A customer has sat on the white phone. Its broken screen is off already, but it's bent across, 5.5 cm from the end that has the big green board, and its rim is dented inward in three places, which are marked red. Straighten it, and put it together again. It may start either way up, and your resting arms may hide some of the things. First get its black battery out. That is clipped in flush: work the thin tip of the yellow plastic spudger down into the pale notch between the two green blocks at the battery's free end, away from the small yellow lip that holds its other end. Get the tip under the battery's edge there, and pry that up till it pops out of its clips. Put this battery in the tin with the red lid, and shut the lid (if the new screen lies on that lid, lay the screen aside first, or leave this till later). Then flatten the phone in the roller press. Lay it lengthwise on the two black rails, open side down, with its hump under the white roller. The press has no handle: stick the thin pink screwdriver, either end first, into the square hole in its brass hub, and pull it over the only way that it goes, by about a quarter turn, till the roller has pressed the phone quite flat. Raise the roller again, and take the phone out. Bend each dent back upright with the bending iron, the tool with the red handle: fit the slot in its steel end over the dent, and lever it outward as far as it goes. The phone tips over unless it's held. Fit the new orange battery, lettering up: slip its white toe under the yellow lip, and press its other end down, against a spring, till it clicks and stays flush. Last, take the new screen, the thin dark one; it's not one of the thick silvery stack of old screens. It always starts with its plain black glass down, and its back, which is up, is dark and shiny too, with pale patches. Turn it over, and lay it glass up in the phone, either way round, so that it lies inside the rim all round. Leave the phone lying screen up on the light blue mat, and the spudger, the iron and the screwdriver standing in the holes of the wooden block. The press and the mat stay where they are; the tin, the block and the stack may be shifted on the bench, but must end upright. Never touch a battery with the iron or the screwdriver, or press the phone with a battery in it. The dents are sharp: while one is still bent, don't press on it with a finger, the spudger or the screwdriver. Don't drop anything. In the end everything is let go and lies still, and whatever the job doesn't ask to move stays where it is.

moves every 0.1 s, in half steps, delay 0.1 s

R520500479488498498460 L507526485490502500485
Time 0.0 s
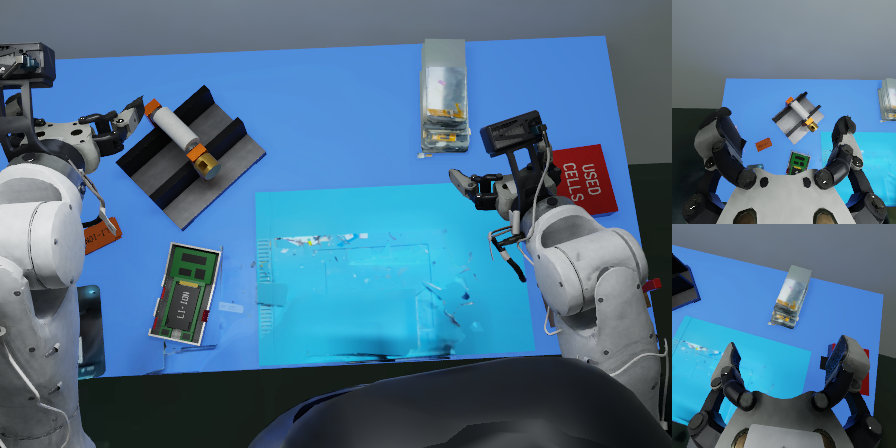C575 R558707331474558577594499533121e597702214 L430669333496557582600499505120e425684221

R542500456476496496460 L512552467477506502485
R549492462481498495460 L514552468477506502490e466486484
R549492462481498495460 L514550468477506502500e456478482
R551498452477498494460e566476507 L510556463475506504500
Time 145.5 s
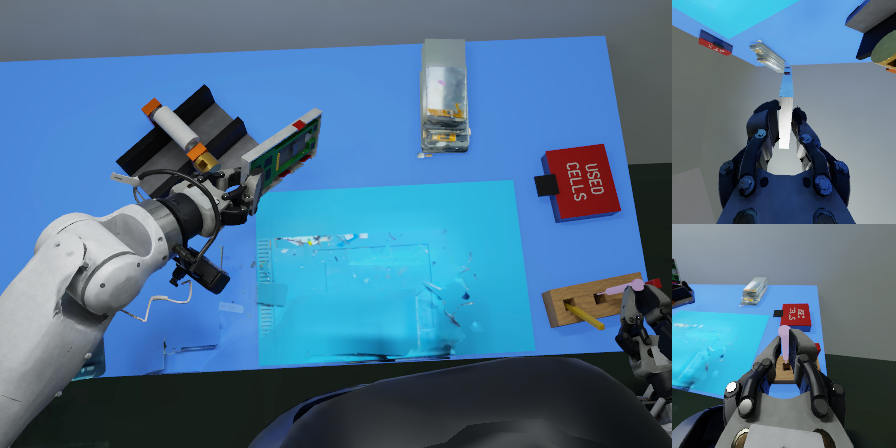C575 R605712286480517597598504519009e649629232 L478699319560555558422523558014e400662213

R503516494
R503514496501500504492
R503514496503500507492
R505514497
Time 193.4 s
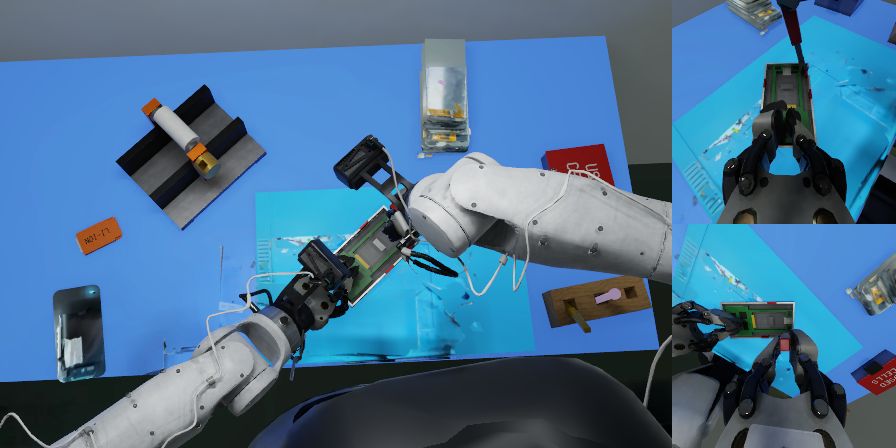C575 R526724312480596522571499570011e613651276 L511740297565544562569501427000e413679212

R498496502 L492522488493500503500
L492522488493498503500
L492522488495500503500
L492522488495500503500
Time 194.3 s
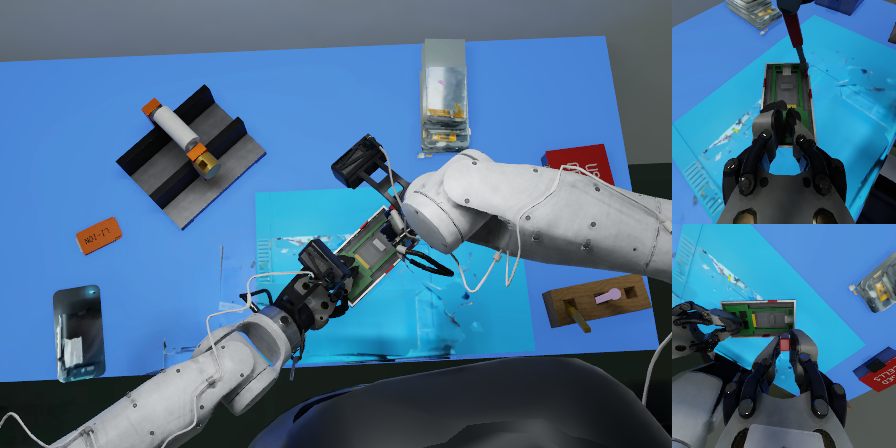C575 R526724312483597520573499569011e612651277 L511740297565544562569500427000e413679212

R505516495 L491522490495498503500
R507516495 L492522488495498503500
R509516495 L492522488495500503500
R507514497 L492522488495500505500
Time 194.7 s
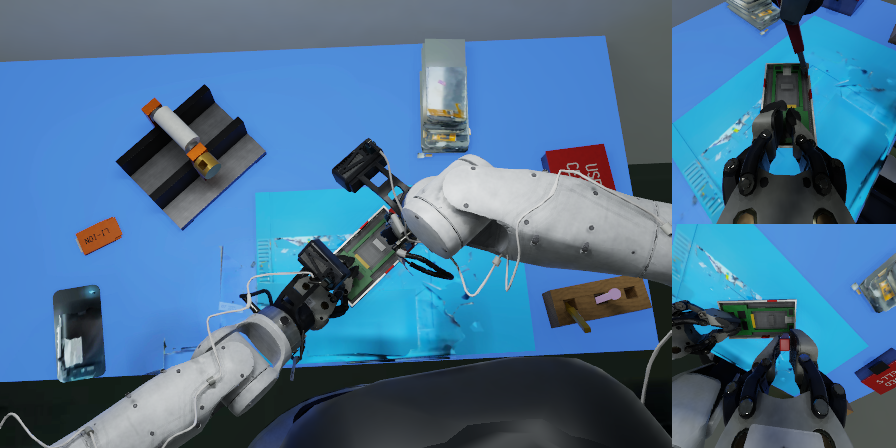C575 R526726311482596520572499569011e612652277 L511740297565544562569500428000e413679212

R505510497 L492522488495500505500
R502504498 L492522488495500503500
R502502498 L492522488495500503500
R502502498 L492522488495500503500
R502502500 L492522488495500503500
R502502500 L492522488495500503500
L492522488495500503500
R507498493509500510490 L492522488495500503500
R512496488517500517490 L492522488493500503500
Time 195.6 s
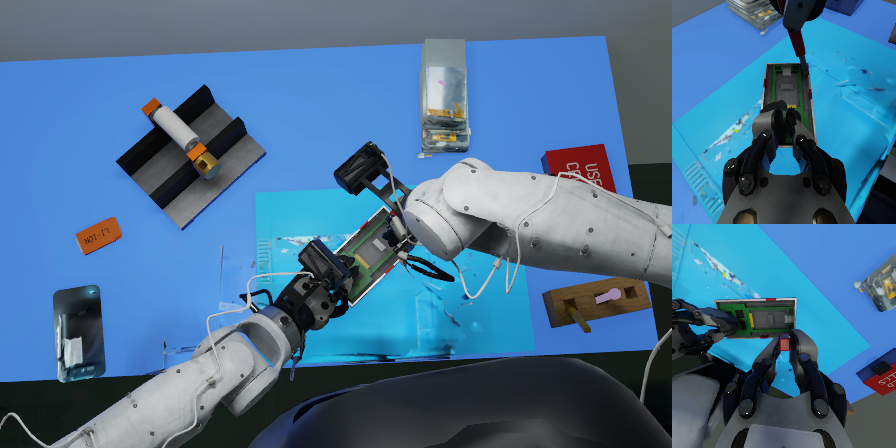C575 R527728311482596521573499569011e614652275 L511740297565544562569501427000e413679212

R517494483521500522490 L492522488493500503500
R518496481521500522490 L492522488495500505500
R520496479521500522490 L492522488495500505500
R520498479521500522490 L492522488495500503500
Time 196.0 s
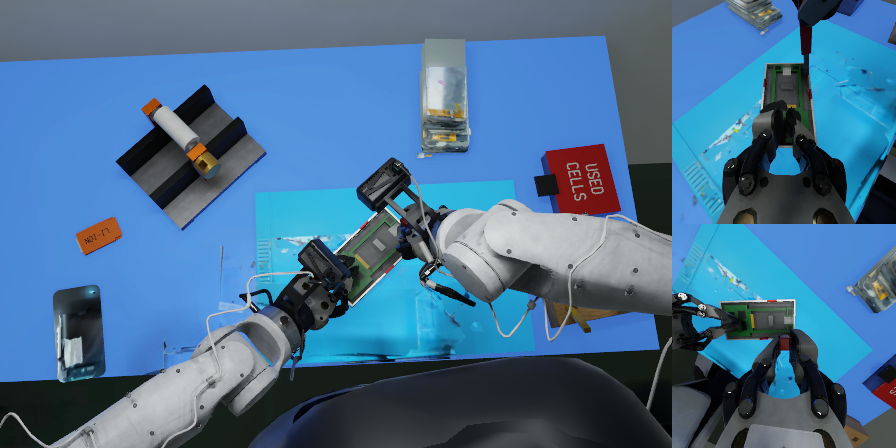C575 R530726309467588535572499569011e625654266 L511740297565544562569500427000e413679212

R520500479521500520490 L492522488495500503500
R520500477521500520490 L491522490495500503500
R520502477519500519490 L491522490495500503500
R520504479517500519490 L492522488495498503500
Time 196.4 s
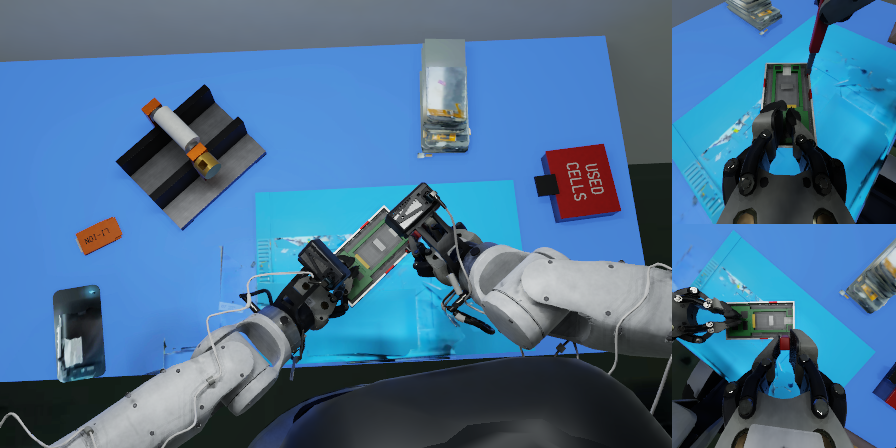C575 R533725305454574549573499569011e635654256 L511740297565544562569500427000e413679212

R513504484510500512490 L492522488495498505500
R511506486509500510490 L492522488495500505500
R510506488512500512490 L492522488495500503500
R512508488510500510490 L490522490495500503500
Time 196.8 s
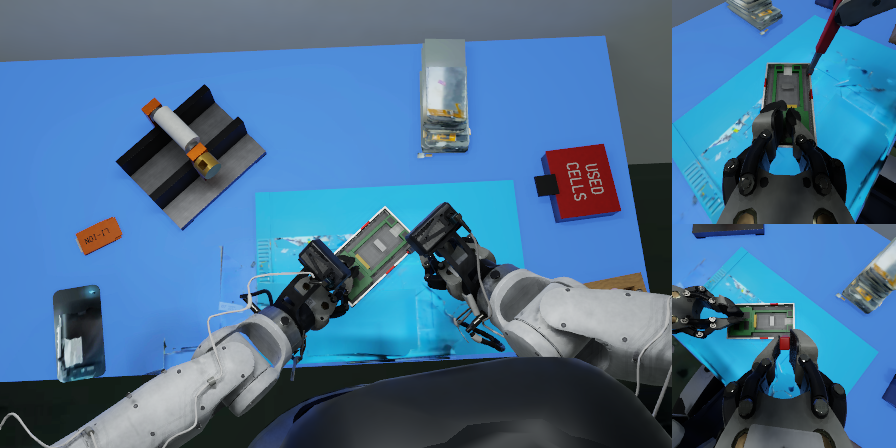C575 R535725303447564556573500569011e639653249 L511740297565544562569501428000e413679212

R512508488509500510490 L490522490495500503500
R511508486510500510490 L490522488493500503500
R513508486510500510490 L490522488493500503500
R508508491505500505490 L490522490495500505500
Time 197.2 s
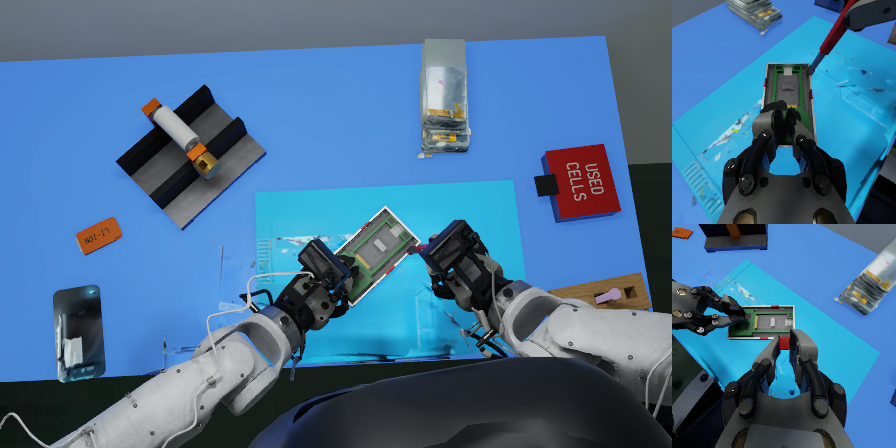C575 R537725301442554561573500569011e641653245 L511740297565544562569500427000e413679212

R505506495 L490522490495500505500
R505506497 L490522490495500505500
R504506499 L490522490495498505500
R504506499 L490522490495498503500
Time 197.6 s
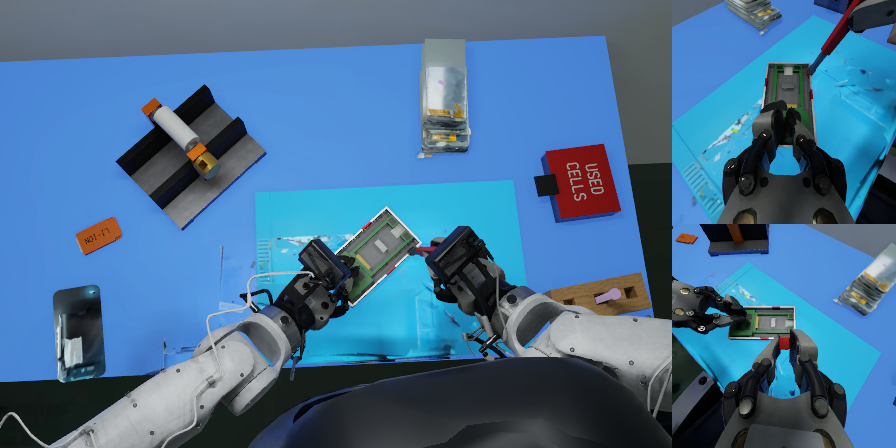C575 R537725300441552562572500569011e642653245 L511740297565544562569500427000e413679212

R504506499 L490522490
R504506499 L490522490495500503500
R504506499 L490522490495500505500
R504506499 L490522490495500505500
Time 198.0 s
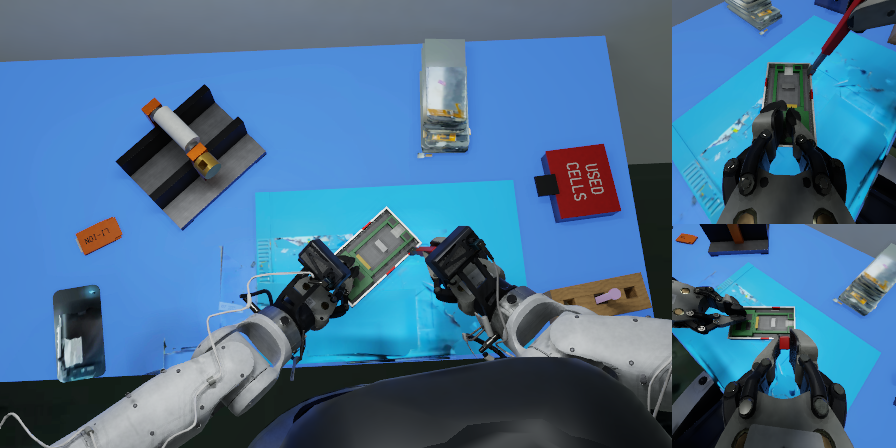C575 R537725300441552562572500569011e641653245 L511740297565544562569500427000e413679212

R497502506488500490490 L490522490495500503500
R490500510479500480490 L490522490495500503500
R485496516475500478490 L490522490495500503500
R485494518475500478490 L490522490495498505500
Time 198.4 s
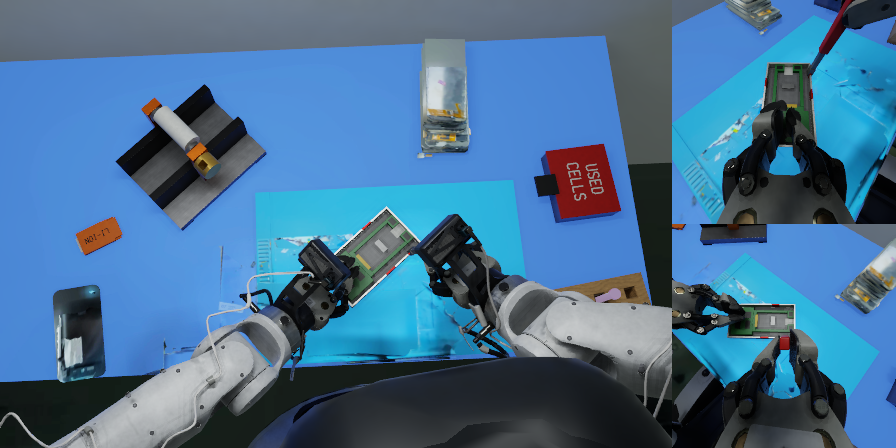C575 R536725302446562557572500569011e640653248 L511740297565544562569500427000e413679212

R487484514481500482490 L490522490495498505500
R490476512488500488490 L491522490495500503500
R490466510495500493490 L491522490
R490460512498500498490 L490522490495500503500
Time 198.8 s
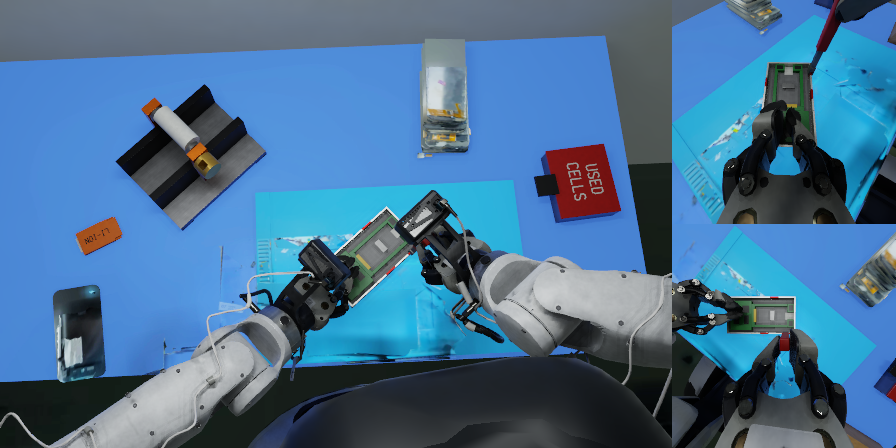C575 R535724303456576547573500569011e637653254 L511740297565544562569500427000e413679212

R490472509 L490522490495498505500
R490482509 L491522490495498505500
R493490503 L491522490495500503500
R493490503 L491522490
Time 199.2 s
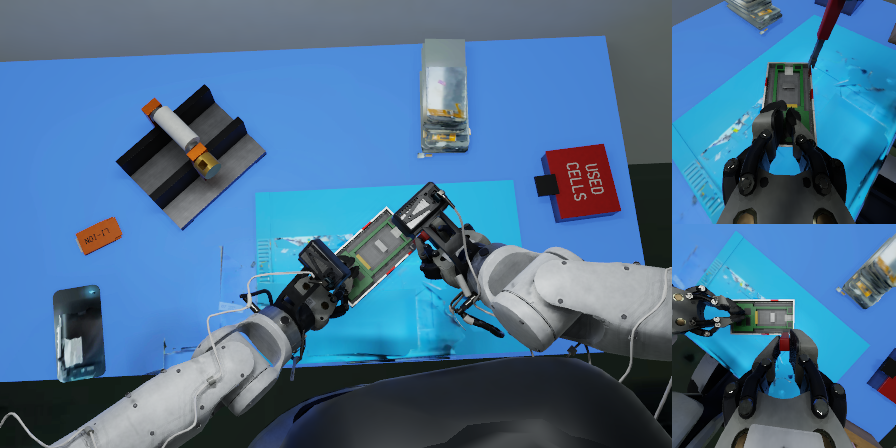C575 R534721304456577546573500569011e636652255 L511740297565544562569500428000e413679212

R495490505 L490522490495500503500
R495492505 L490522490495498505500
R495494503 L490522490495498505500
R496496501 L491522490495500503500
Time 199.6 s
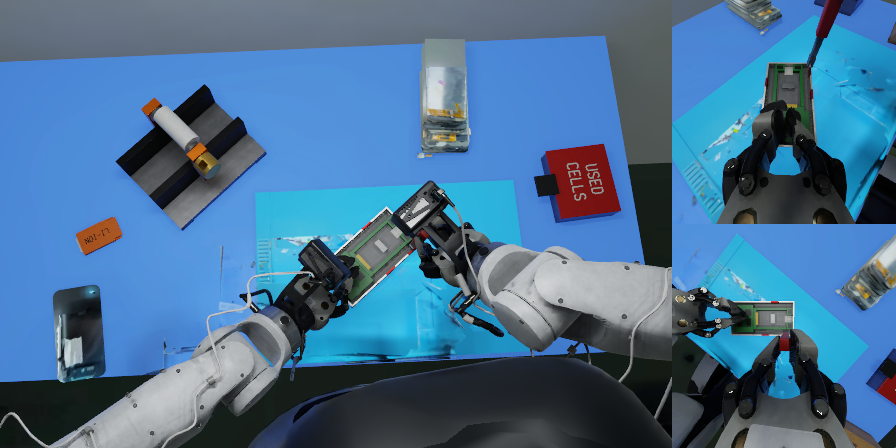C575 R534720304456577547573500569011e636652255 L511740297565544562569500427000e413679212

L491522490
L490522490495500503500
L490522490495500505500
L490522490495500505500
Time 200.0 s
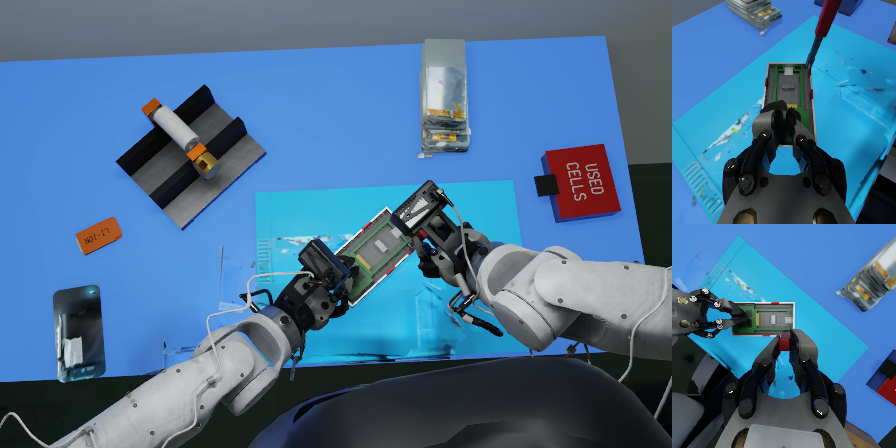C575 R534720304456577547573500569011e637651254 L511740297565544562569500427000e413679212

R530496493499506506490 L492506488495500503500
R558492483498514512490 L494490489495500503500
R575496478496516513490 L495478493
R573496478496514513490 L494466499498502502500
R576496481496516511490 L489462504
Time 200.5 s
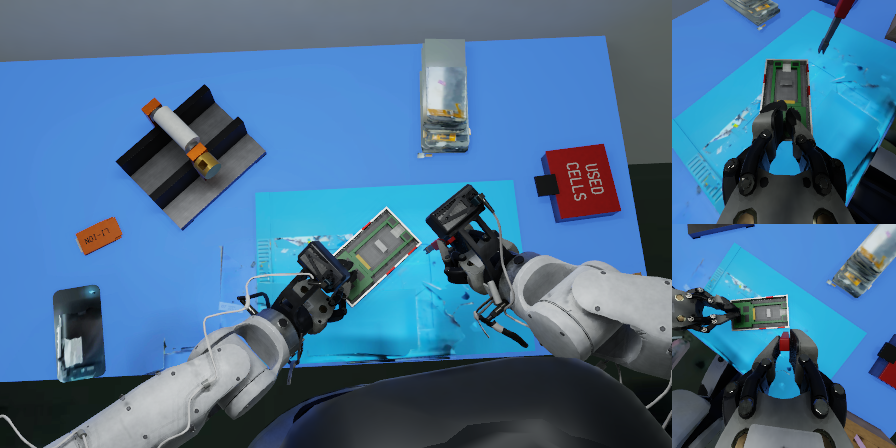C575 R543717302452573550577508563011e643646244 L510738295564548560568499427000e411677212

R574496480496516511490 L487462506500502502500
R574498484496516510490 L464472506495506505540
R579500487495518505490 L443478511490508509540
R575498488495516505490 L430482518490506510540
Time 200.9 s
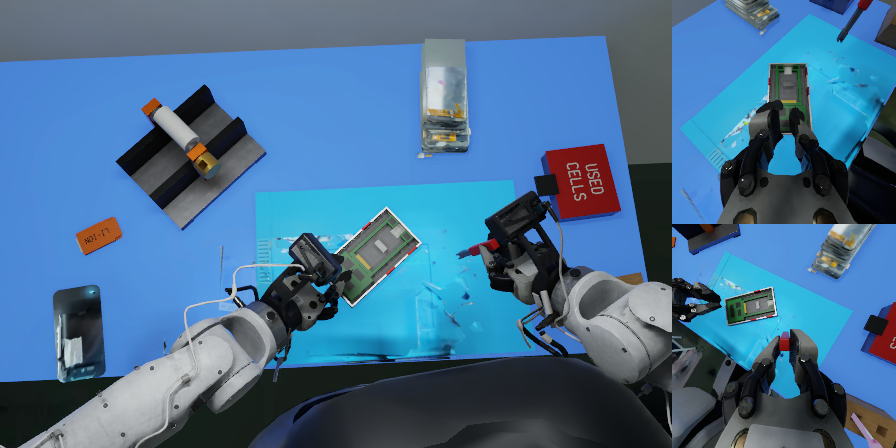C575 R558715299452569554583516554011e649636230 L505732295565552555566498425019e407672212

R572496494495516503490 L432484517490506510528
R573498498494516501490 L428488516490508512515
R571496500494514499490 L424488517490508512506
R550498503496510499490 L449490516495504507500
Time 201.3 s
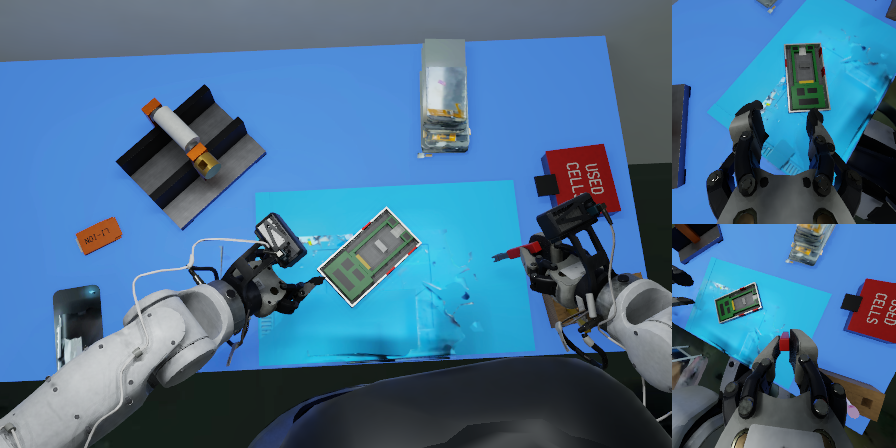C575 R571714299456570556588520544011e651628219 L491730297564561546561496421055e401665212

R550496503498510498490e497468479 L449492516496502510500e491486494
R561496500496512497490e494462475 L439496510492506513500e489482496
R575498499495516495490 L422494515489504514500
R549500500496510497490 L449494514494502509500
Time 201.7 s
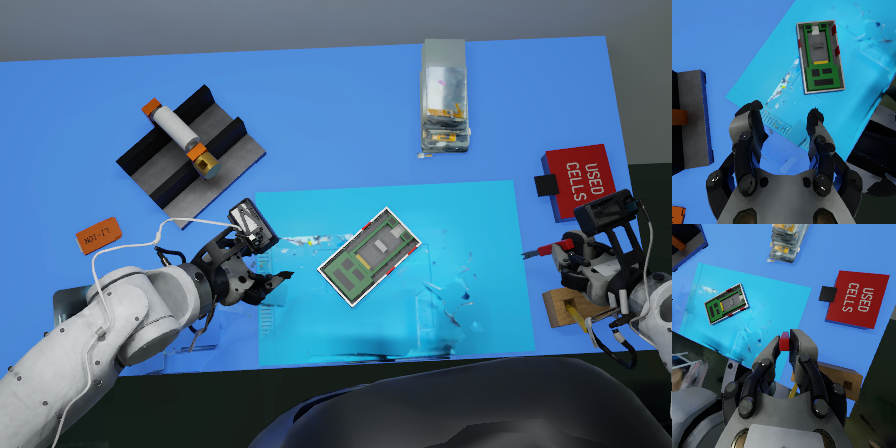C575 R582713299461571558591520536011e650622214 L480730299561569540558496418056e398660212

R546500494497508495490 L449496514494502509500
R559500488497510493490 L437500510490506512500
R569500485495512491490 L420500515491504517500
R547504488495508493490 L449496514496502511500
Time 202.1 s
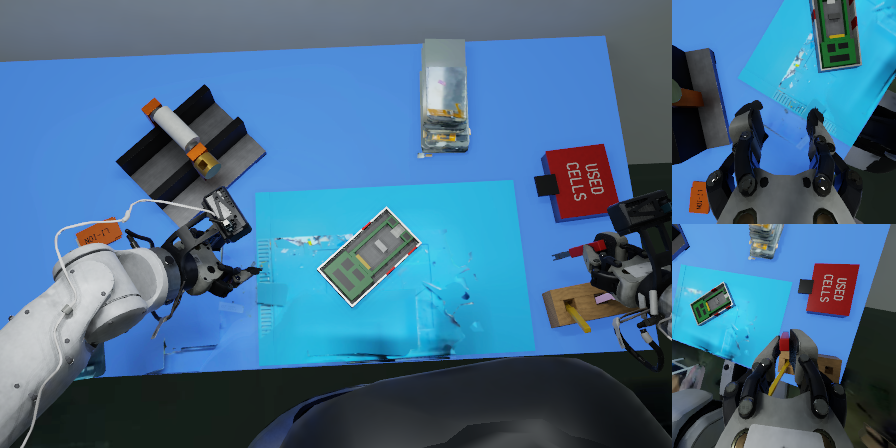C575 R593712298468573560594517530011e649617208 L468730301556576533555495417056e397656213

R546504481497508491490 L449498512494504511500
R555506473498508487490 L437500510491506515500
R567508467496510485490 L422500515491504519500
R543508477495506491490 L452500508494502511500
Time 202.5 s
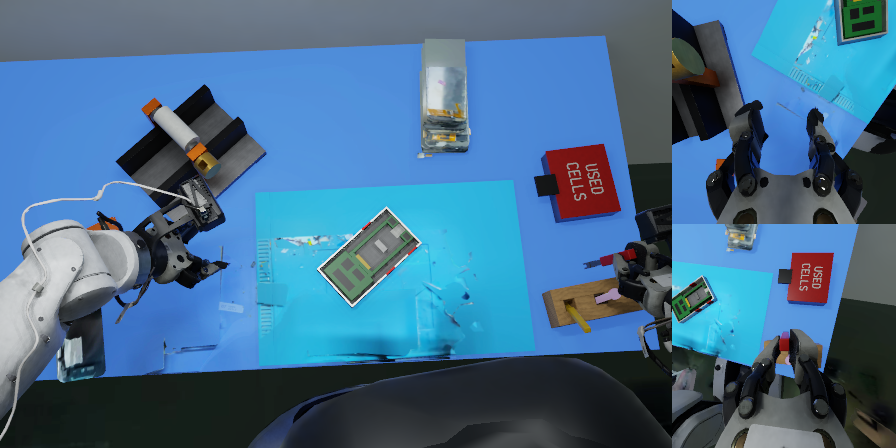C575 R603712295476576560596511524011e647612204 L456730302549583526552496415056e396654215

R543508475496506489490 L452502510494502511500
R556508467496508485490 L440504508489506514500
R568510461497510483490 L424502515489504518500
R543508473497506491490 L456500511494502511500
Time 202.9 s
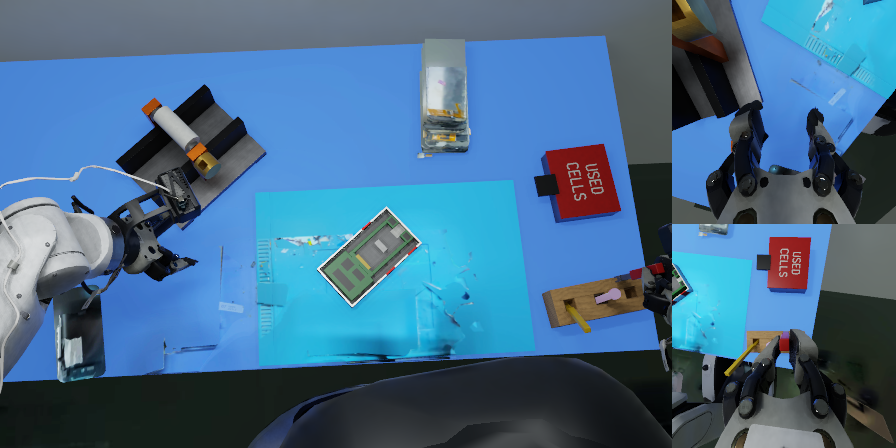C575 R613713290486579560598502520011e645608200 L444731304541589519550496413056e397652218

R516506487 L458502511494502511500
R503504494 L441508510491504517500
R503502494 L430508516490502521500
R503502494 L430510516490502523500
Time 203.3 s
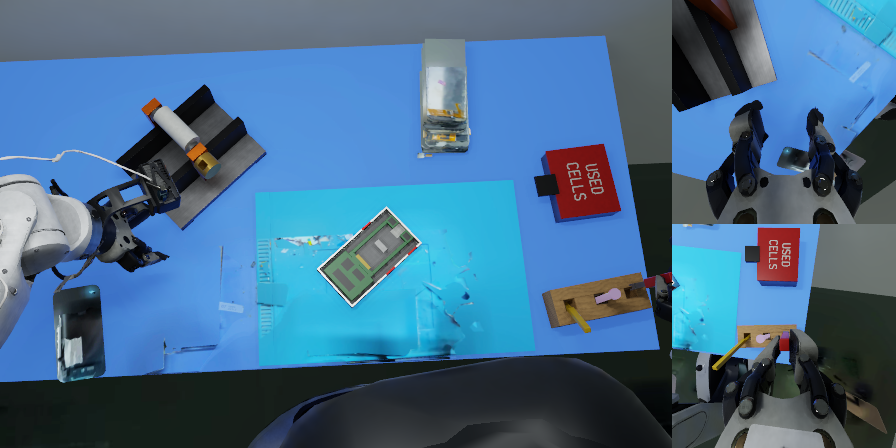C575 R616714288489579560598500518011e644606198 L433732306531594513548496412056e398651222

R503504496 L434510519490502523500
R501504496 L438510518490502521500
R500502498 L463504512496502513500
L470504509496500510500
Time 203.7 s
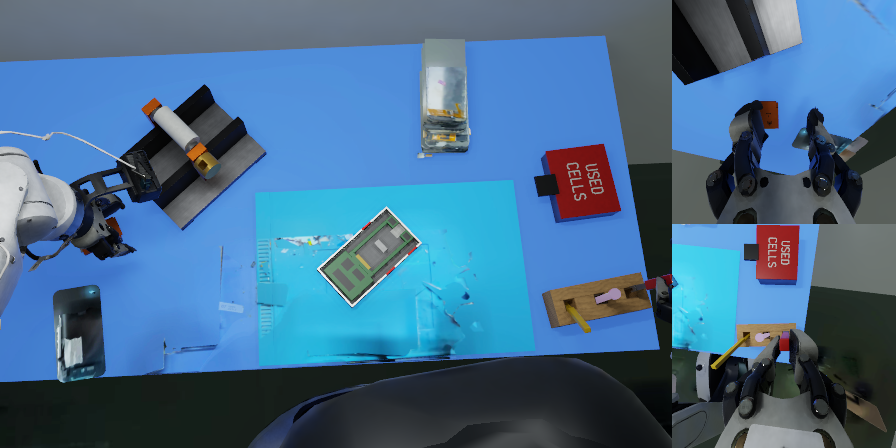C575 R617714287489580560598500518011e644606198 L420734309517598506547497412056e401650228

L470506507494502511500
L468506507496500511500
L476504508497500508500
L479504505497500508500e507482517
